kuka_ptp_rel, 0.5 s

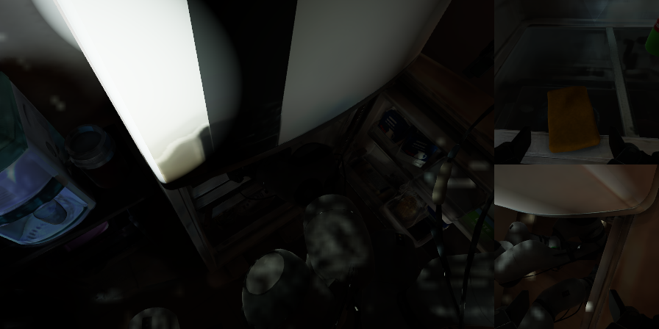R joints 58 -28 -81 -67 12 40 -38, 276 -456 499, -14 64 -75, 42 -65 -63, 89. L joints 80 -50 -123 -100 -165 214 90, 495 -82 49, 74 23 -64, 29 -96 -1, 89. Camera 16 62 906, 46 -16 -87, -33 -95 0

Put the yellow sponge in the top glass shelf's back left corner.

L: PTP_REL {A1 7.36, A2 -0.01, A3 -4.62, A4 3.02, A5 0.03, A6 -1.45, A7 2.23}
L: GRIP(88.6)
